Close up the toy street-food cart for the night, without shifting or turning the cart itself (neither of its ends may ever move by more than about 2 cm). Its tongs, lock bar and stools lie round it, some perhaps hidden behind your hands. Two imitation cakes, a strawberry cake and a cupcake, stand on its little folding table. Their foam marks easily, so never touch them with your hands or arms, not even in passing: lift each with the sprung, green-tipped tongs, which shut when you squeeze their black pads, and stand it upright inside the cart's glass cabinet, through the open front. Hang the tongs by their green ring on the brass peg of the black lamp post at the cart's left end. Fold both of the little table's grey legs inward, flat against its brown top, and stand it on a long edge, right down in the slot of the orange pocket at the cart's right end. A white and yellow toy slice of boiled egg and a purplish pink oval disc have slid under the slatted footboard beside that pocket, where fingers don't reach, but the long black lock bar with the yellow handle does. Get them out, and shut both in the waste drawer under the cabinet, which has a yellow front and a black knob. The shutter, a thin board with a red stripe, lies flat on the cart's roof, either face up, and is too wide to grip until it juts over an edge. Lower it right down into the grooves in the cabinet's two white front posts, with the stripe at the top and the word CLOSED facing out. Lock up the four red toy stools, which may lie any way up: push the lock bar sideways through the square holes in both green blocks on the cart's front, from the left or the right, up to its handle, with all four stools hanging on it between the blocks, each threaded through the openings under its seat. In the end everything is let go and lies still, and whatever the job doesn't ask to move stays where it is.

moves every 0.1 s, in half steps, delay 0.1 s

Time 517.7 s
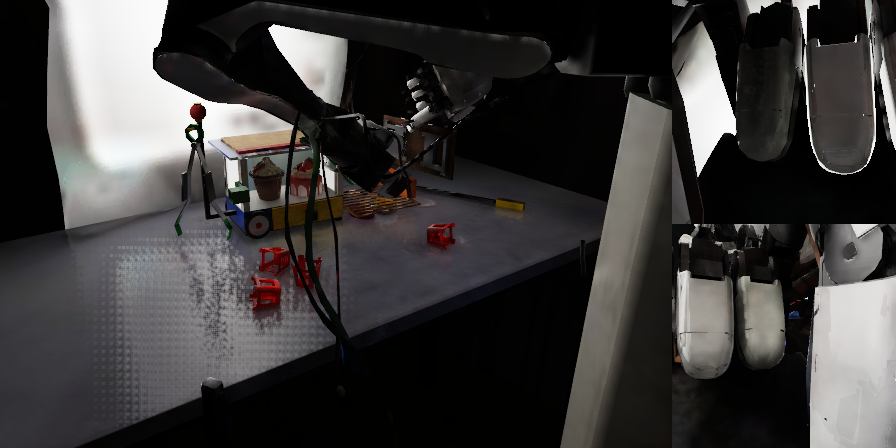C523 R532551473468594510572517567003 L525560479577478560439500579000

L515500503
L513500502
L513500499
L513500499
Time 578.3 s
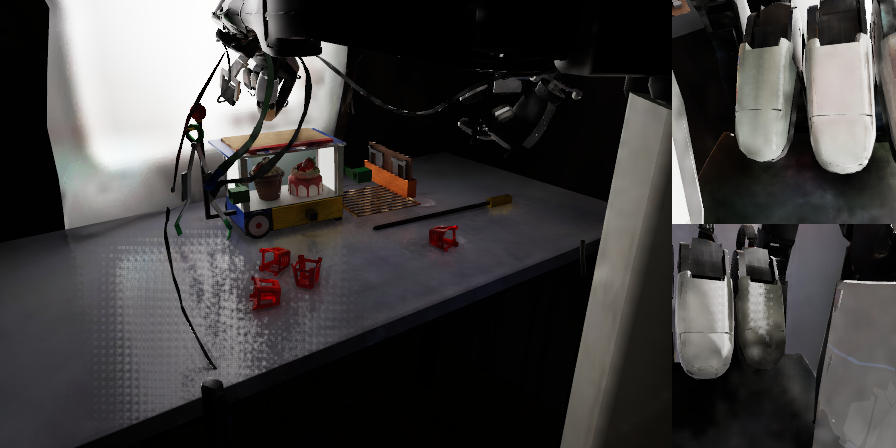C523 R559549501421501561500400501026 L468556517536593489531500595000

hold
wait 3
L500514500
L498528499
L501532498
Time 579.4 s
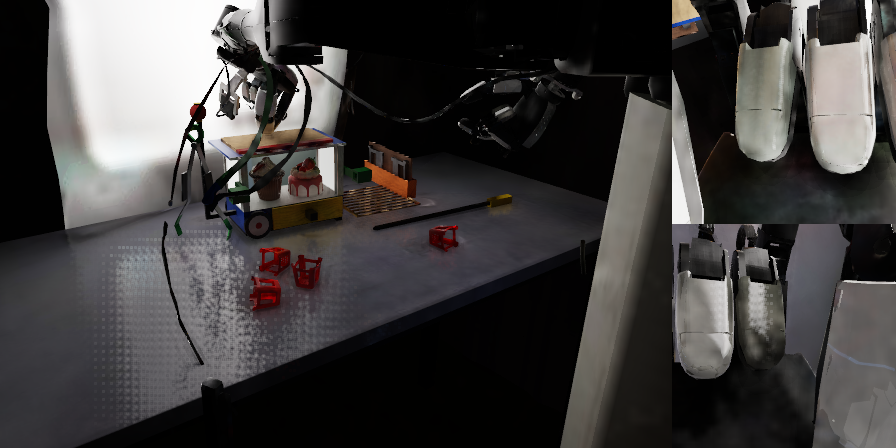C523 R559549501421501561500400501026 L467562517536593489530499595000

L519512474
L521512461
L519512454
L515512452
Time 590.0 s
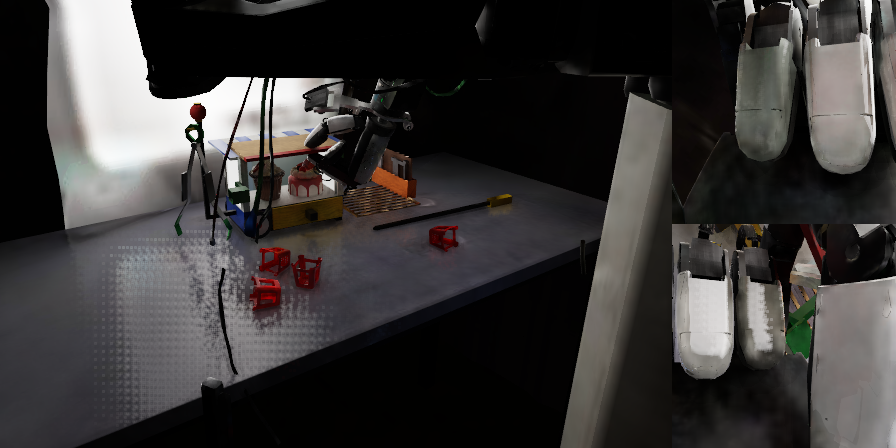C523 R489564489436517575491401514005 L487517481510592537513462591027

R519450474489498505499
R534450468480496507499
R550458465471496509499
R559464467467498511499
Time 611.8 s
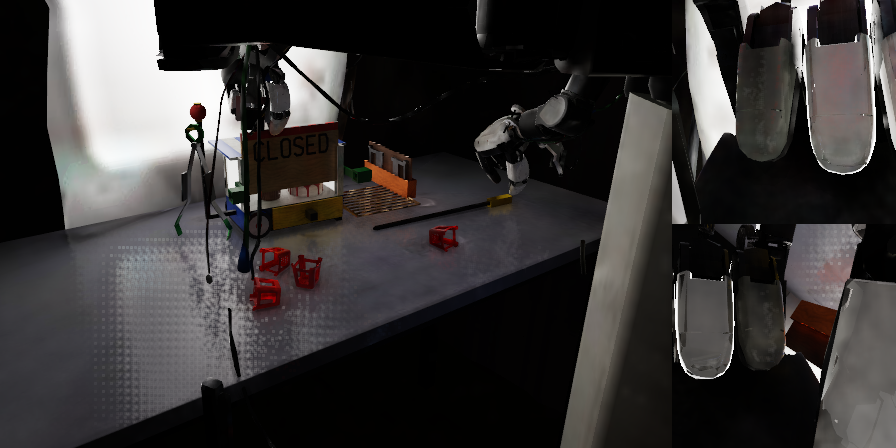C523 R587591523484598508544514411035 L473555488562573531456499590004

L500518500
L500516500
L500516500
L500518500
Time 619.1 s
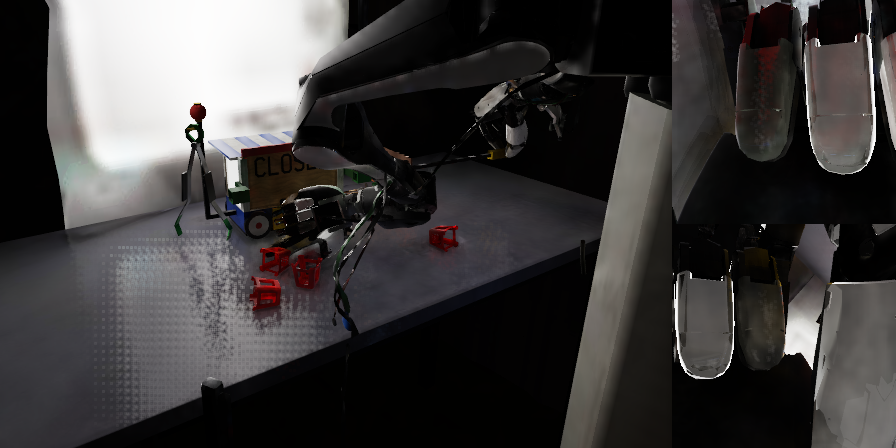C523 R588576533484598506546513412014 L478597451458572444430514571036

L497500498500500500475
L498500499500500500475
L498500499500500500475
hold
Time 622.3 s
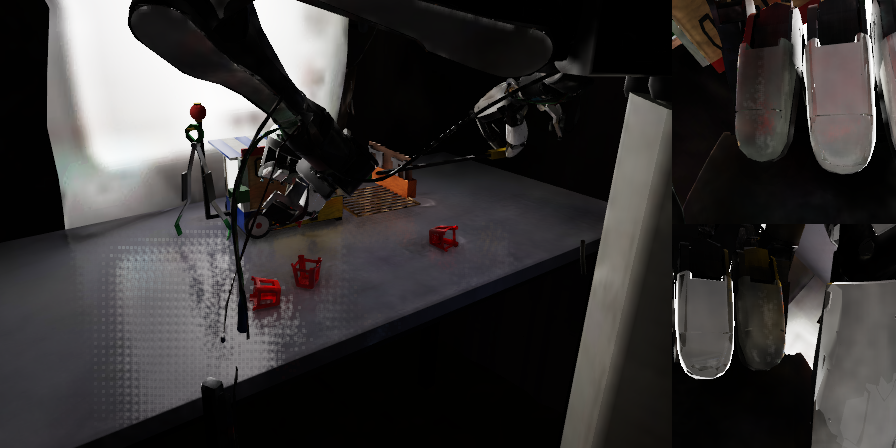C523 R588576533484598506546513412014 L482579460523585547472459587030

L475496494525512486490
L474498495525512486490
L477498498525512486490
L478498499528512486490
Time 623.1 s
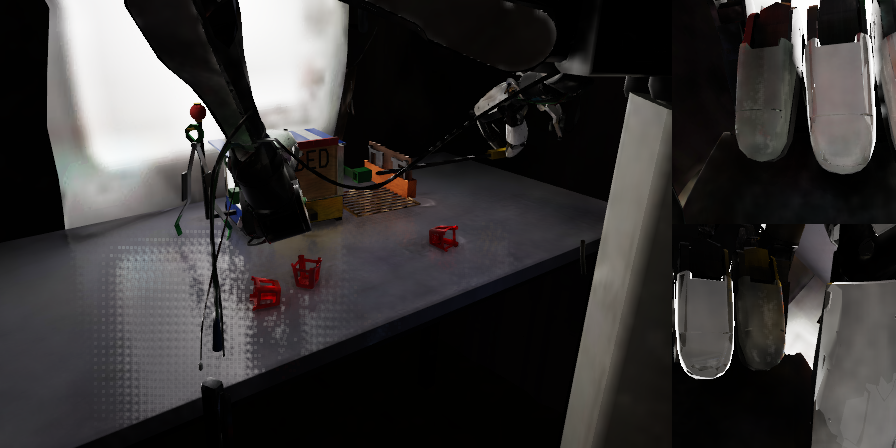C523 R588576533484598506546513412014 L477576461548559564476438575030

L484502535
L489502529
L492502524
L495500521
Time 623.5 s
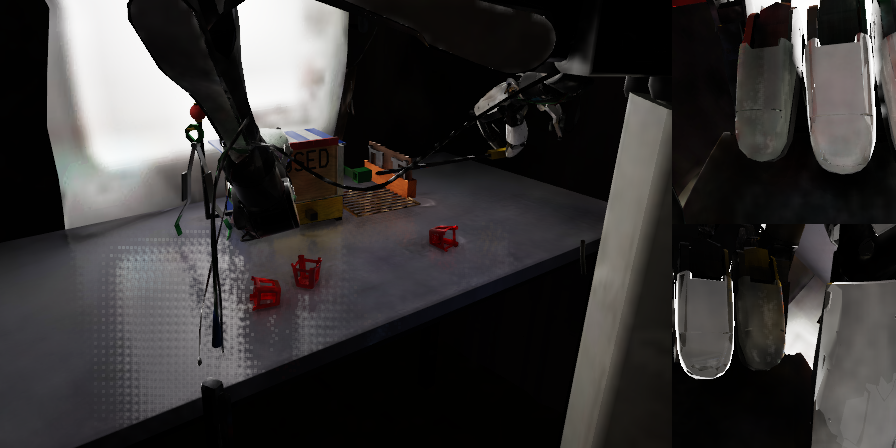C523 R588576533484598506546513412014 L474577466548559564476438575030

L494500518
L494502518
L494502518
L495500516
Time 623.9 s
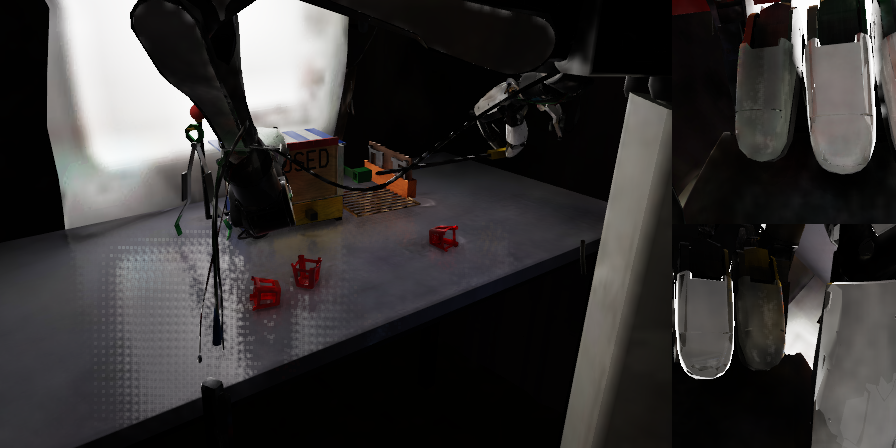C523 R588576533484598506546513412014 L472577469548559564476438575030

L499498512
L501498506
L502500504
L502500504
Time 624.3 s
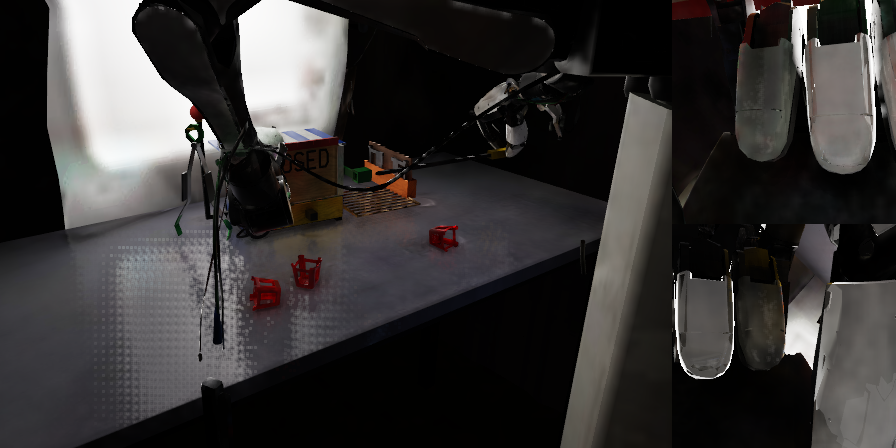C523 R588576533484598506546513412014 L472577471548559564476438575030

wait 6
R494498498
R489496495
R489498495
R489500492
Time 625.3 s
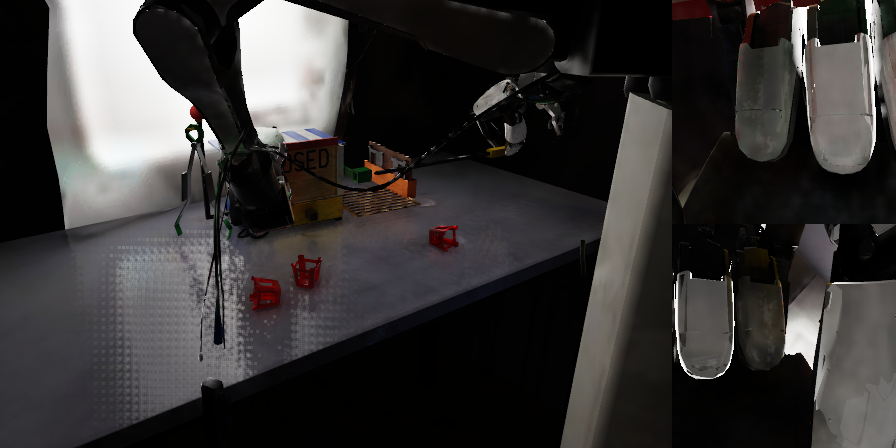C523 R587575534484598507545514412014 L472577471549559565476438575030

R487502491
R487502491
R485502489
R485502489
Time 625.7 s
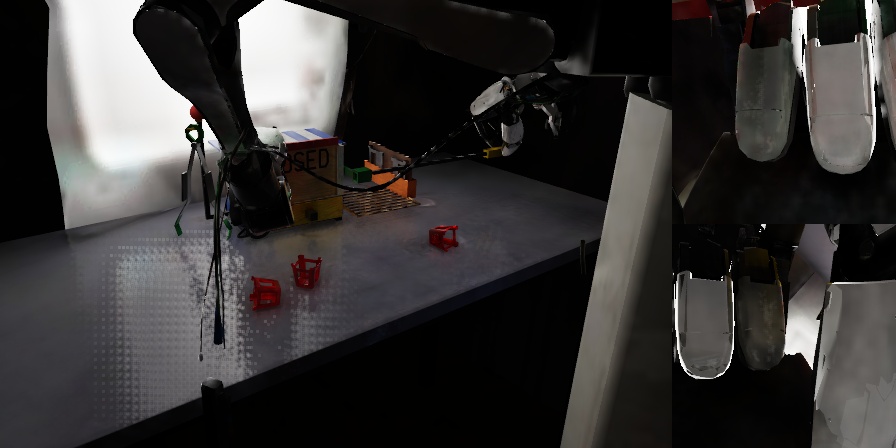C523 R586575533484599507546513412014 L472577471549559565476438575030

R487502491
R487502491
R487500491
R488500493
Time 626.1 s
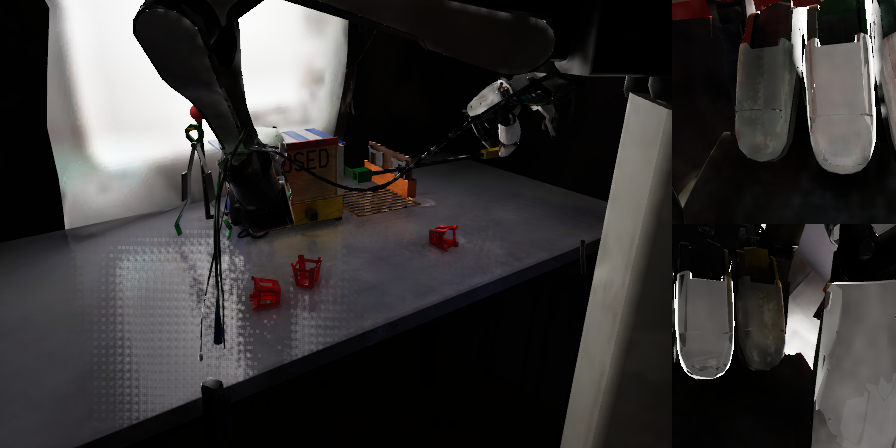C523 R584575532485599507546513412014 L472577471549559565476438575030

R484502491
R479504487
R481504486
R483506485496498505490
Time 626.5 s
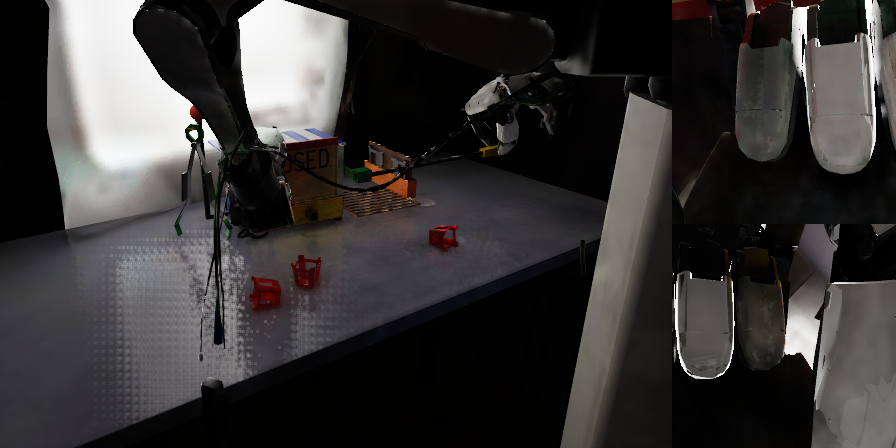C523 R583574532486599509545514412014 L472577471549559565476438575030

R485506487495498506490
R488506486
R495502494
R498500496
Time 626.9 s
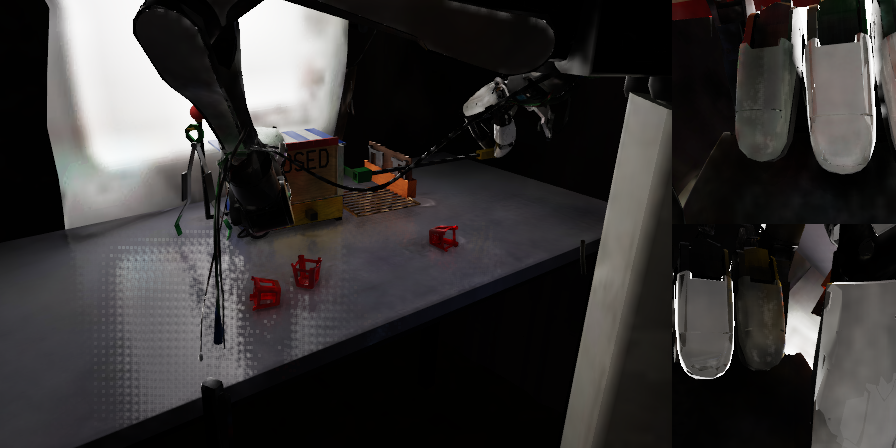C523 R581575531483598507545514412014 L472577471549559565476438575030

R498500496
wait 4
R473500485
R447502474
R426504463
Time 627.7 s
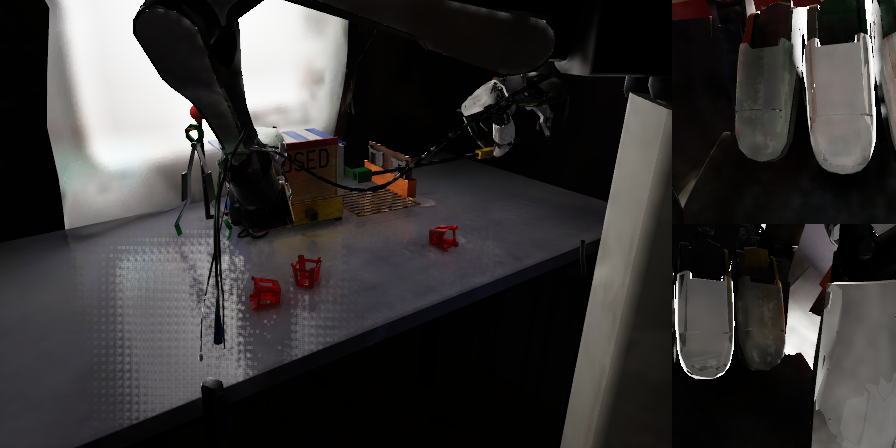C523 R579574530485599508546514412014 L472577471549559565476438575030

R422506458
R424504459
R424504459
R450504473
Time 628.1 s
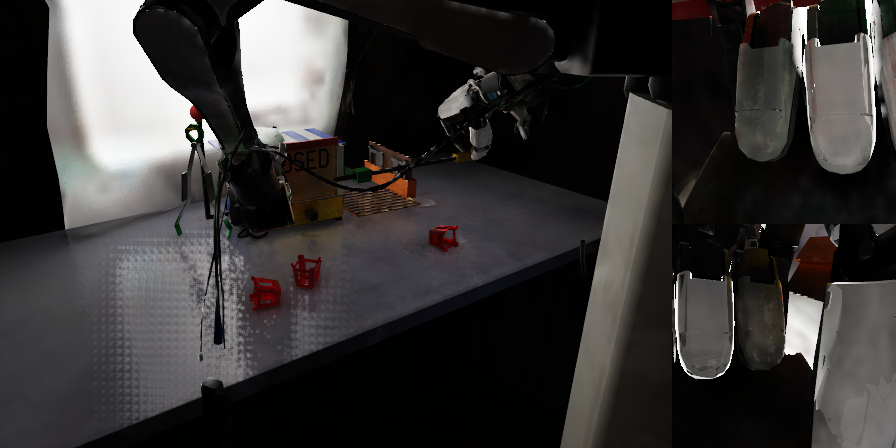C523 R566574523484598507546514412014 L472577471549559565476438575030

R455504474
R461504479
R457502478
R469502485
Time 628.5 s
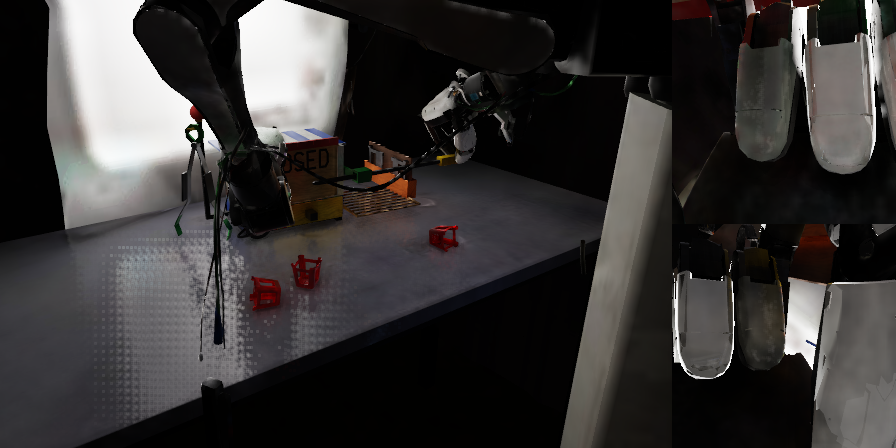C523 R558575518483598506546514412014 L472577471549559565476438575030

R477502491
R480502490
R480502493
R482502494
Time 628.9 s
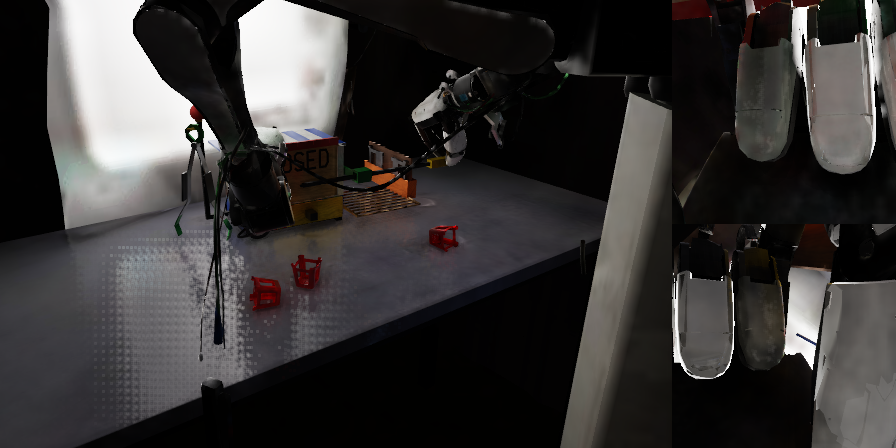C523 R553575515483598506546513412014 L472577471549559565476438575030

R485500497
R486500495
R486500495
R488502496
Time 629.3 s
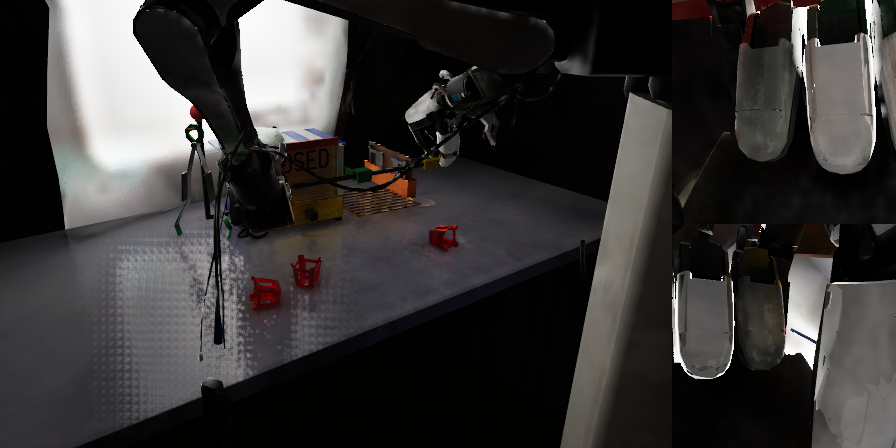C523 R550575514483598506547513413014 L472577471549559565476438575030

R493500500
hold
R502500504
R504500505
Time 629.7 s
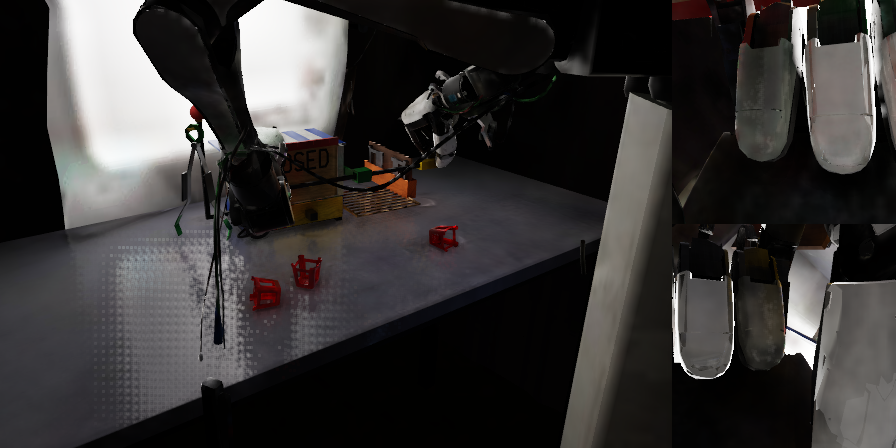C523 R548575513483598506547513412014 L472577471549559565476438575030

R504500505
R502500504
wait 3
L500496503502498504490
L502494507504496508490
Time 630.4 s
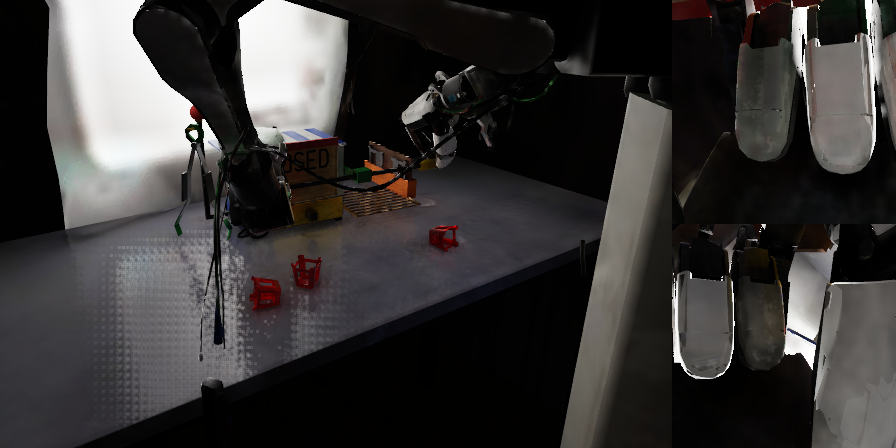C523 R549575513483598505546513412014 L472577471548559565476438575030

L507492508505496506490
L508492509505496506490
L514496508
L518498509
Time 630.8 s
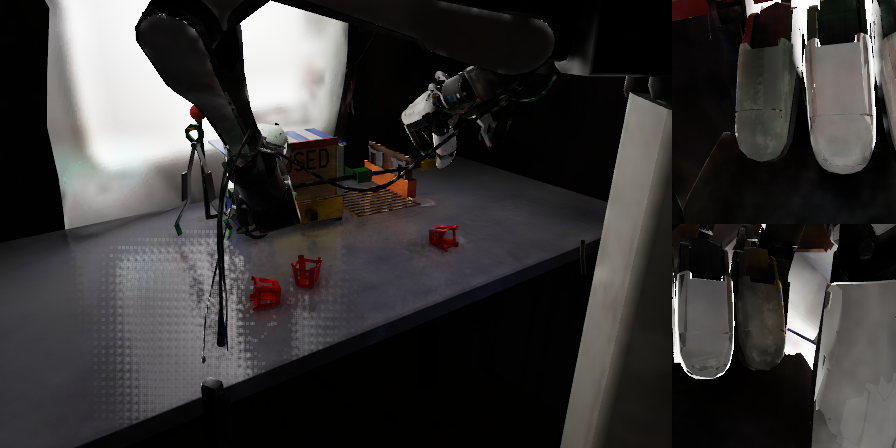C523 R549575513483598506546513412014 L472576472542560568478434572030

L520500507
L517500507
L517500507
L515500506
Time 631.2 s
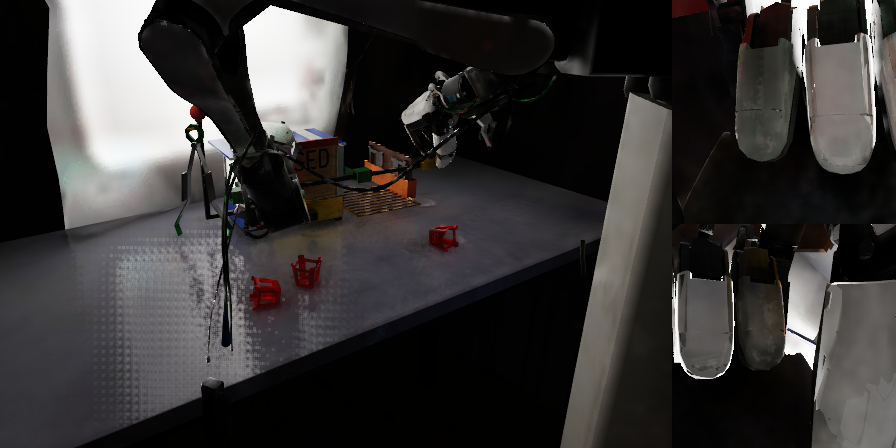C523 R549575513483598506546513412014 L474575474542560568478434572030

L518502506
L518502506
L516502505
L518500506
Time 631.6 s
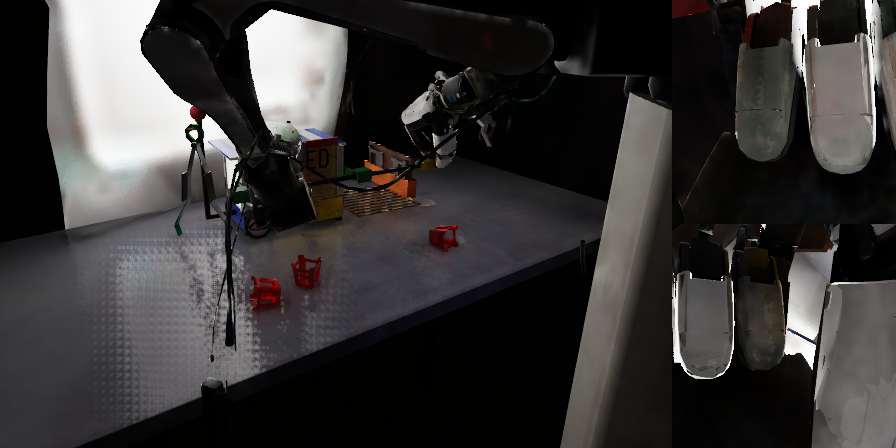C523 R549575513483598506546513412014 L476575475542560568478434572030

L517500507
L517500507
L516502505
L518502506
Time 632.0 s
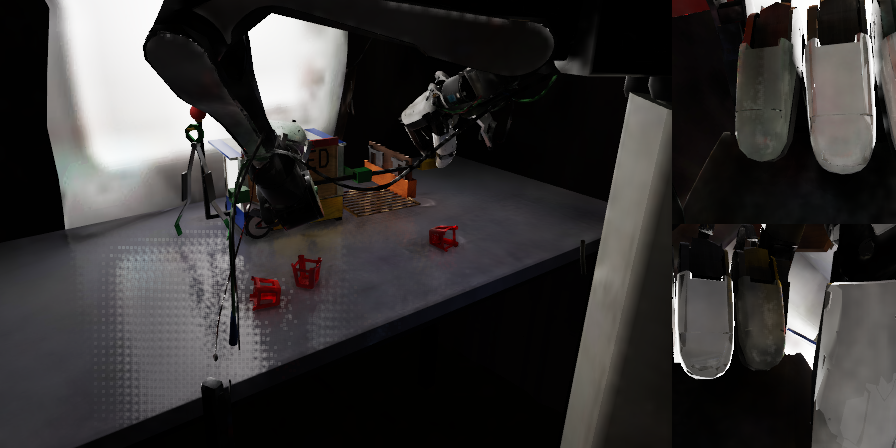C523 R549575513483598506546513412014 L478575476542560568478434572030

L516502505
L518500506
L518500506
L517500507
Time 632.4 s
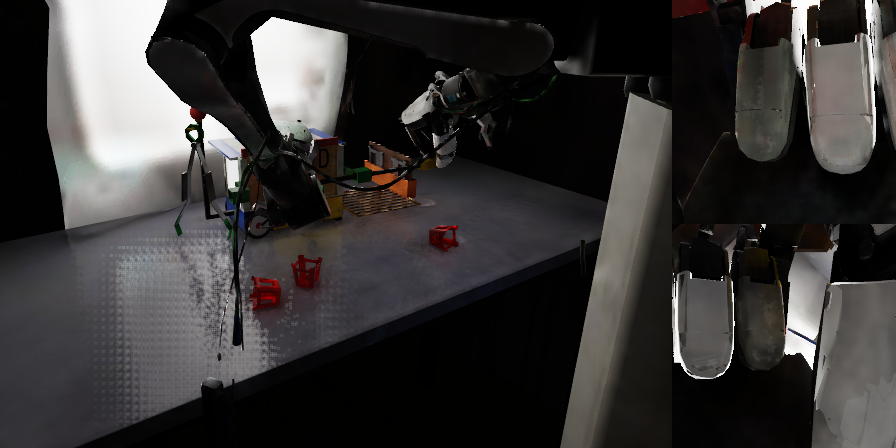C523 R549575513483598506546513412014 L480575477542560568478434572030

L512502504
L507502500
hold
hold
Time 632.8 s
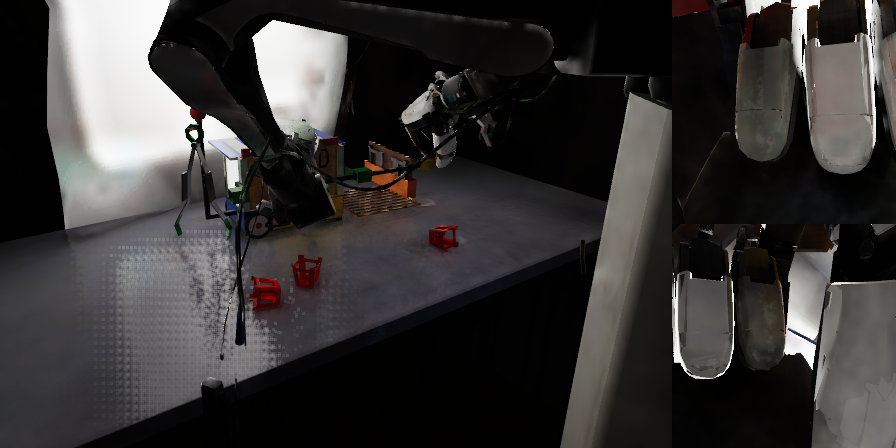C523 R549575513483598506546513412014 L482575478542560568477434572030

hold
L518500509
L536500519
L553500526
L562500528
L560500527
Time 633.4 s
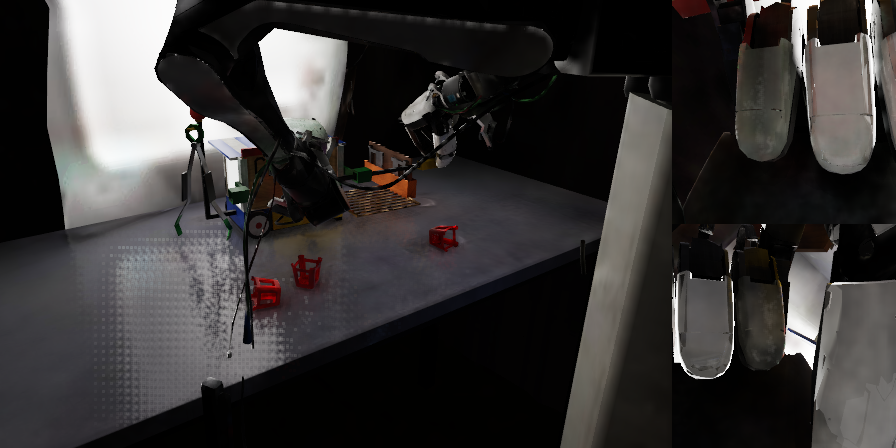C523 R549575513483598506546513412014 L487576481541561568478434572030

L560500527
L543502516501502496509
L526502505
L511504495501502498522
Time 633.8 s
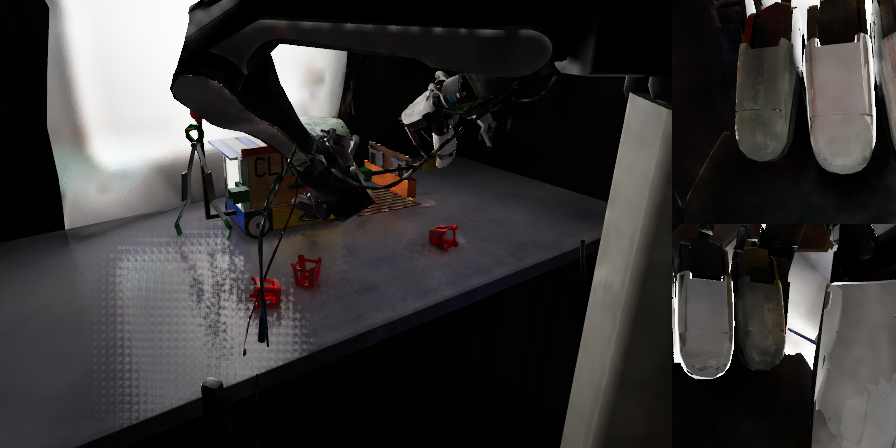C523 R549575513483598506546513412014 L496576484543560568477434572030

L503504492500500500522
L501504496500500500514
L501502496500500500509
L500482493500500500507
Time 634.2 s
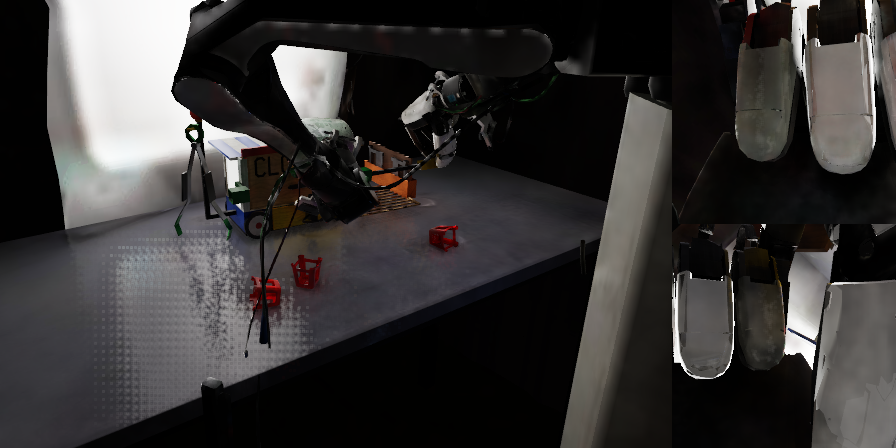C523 R549575513483598506546513412014 L496576484543559568477434572039

L504464488499500502506
L506450475500500500505
L506444465503500500505
L503454445500500503500
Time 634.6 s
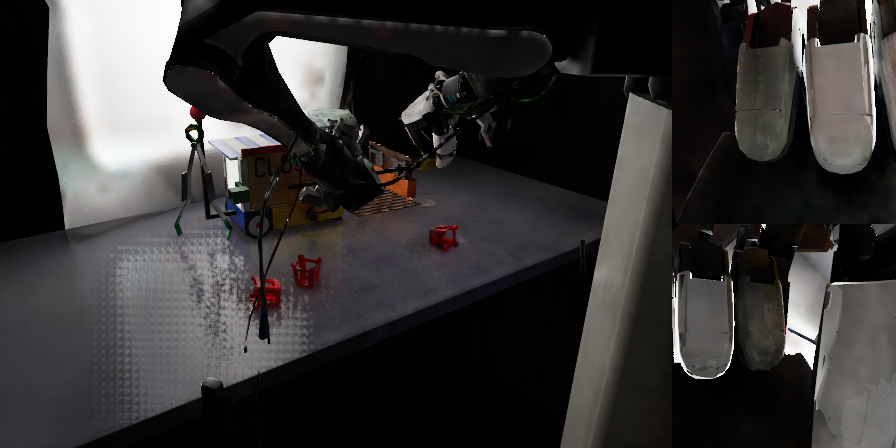C523 R549575513483598506546513412014 L499571481544560567478435572041

L501462434496500505500
L492484432488502516505
L483498438481506526505
L478510439479510529506
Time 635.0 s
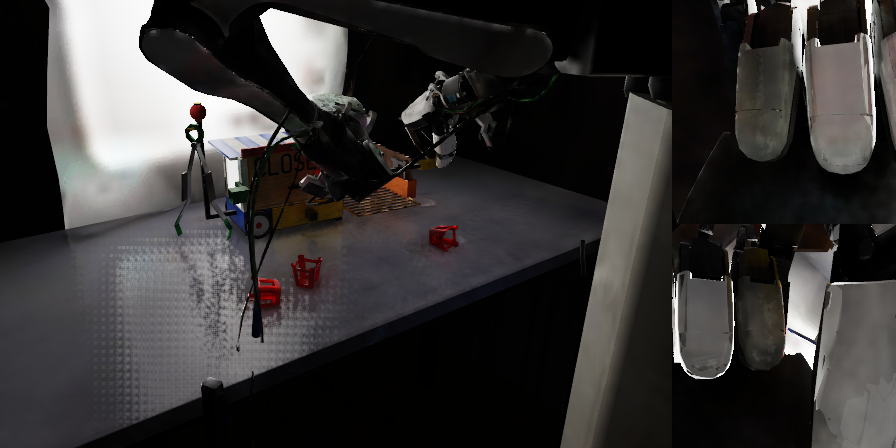C523 R549575513483598506546513412014 L500565470540565564483436575041

L475516439478510531505
L472522440476508532506
L475526439476508532506
L478532439478510531506
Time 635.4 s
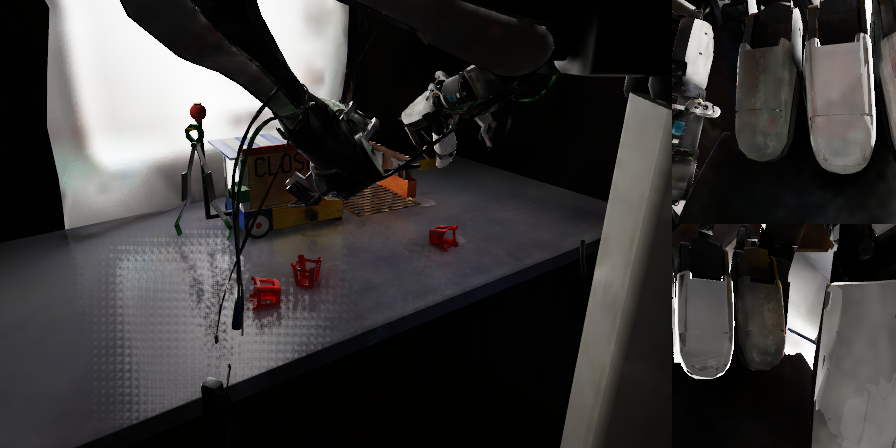C523 R549575513483598506546513412014 L497568460529581551501446584043

L478538439476510529506
L475544439476508529506
L478548439476508529506
L483548443477508528506
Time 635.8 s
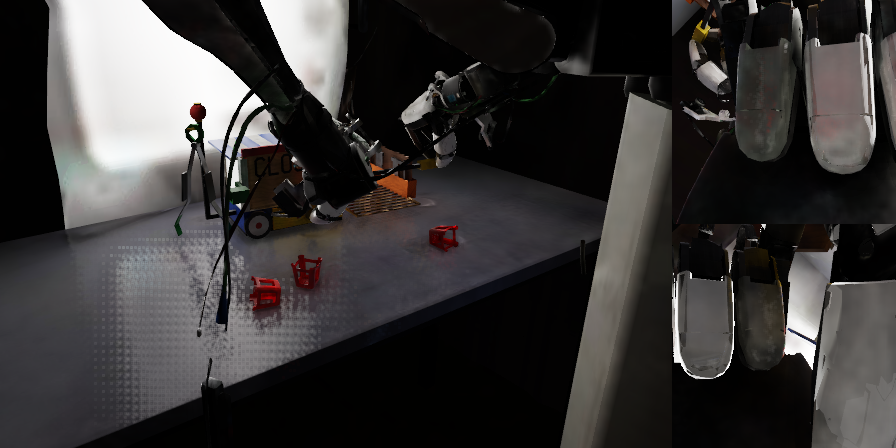C523 R549575513483598506546513412014 L493575449514592537516461590045

L488546452481508523506
L491538461484508518505
L495524476490504510505
L495522479492504507505
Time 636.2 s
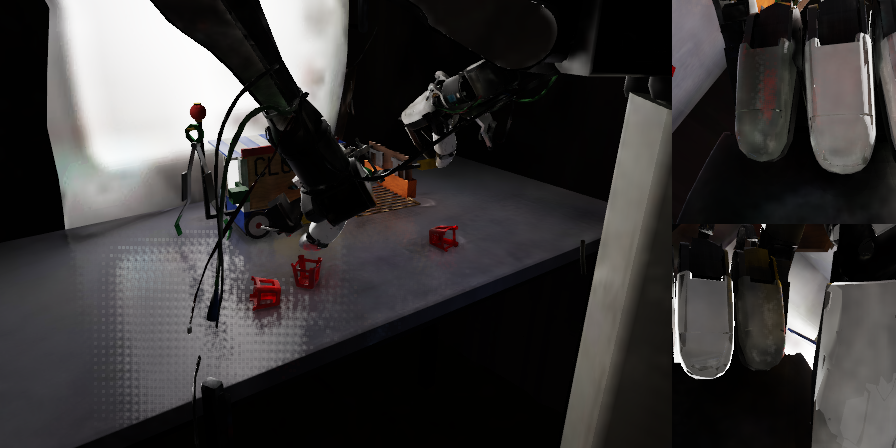C523 R549575513483598506546513412014 L491582441501597526526474593047

L494520481493504510505
L493520480493502510505
L496518485492502507505
L496516485494502505505
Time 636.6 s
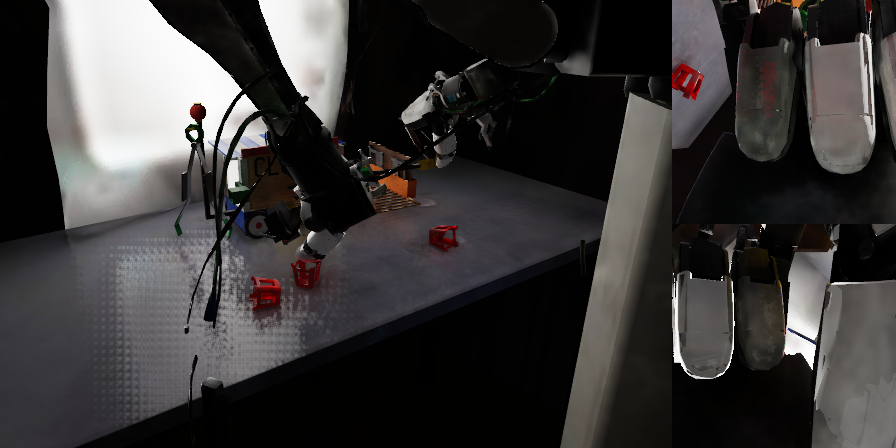C523 R549575513483598506546513412014 L490585438496597522529480593047

L495514486494502505500
L495514486495502506500
L497514488495502506500
L497512490
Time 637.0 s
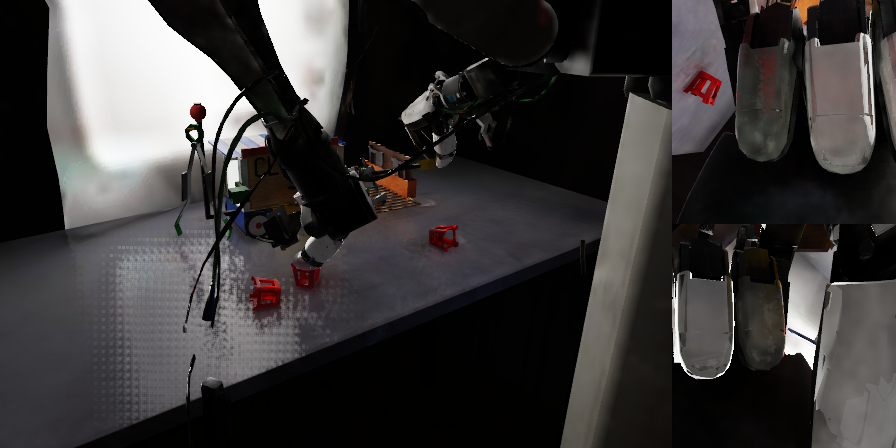C523 R549575513483598506546513412014 L489588436493598519531484594048

L498506496
L497504498
hold
hold
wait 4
